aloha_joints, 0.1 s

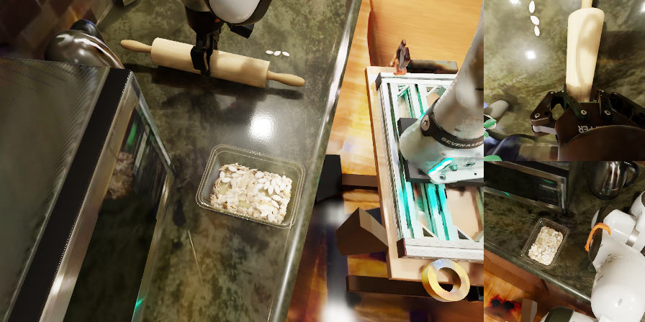R joints -1 6 -10 -130 2 139 -5, 533 -109 39, 4 -2 -100, 17 99 -1, 59. Camera 412 429 606, 5 -46 -89, -100 -8 -1
[-0.024, 0.112, -0.174, -2.266, 0.031, 2.434, -0.081, 0.67]

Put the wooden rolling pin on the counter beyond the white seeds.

[-0.027, 0.141, -0.170, -2.231, 0.056, 2.434, -0.092, 0.22]
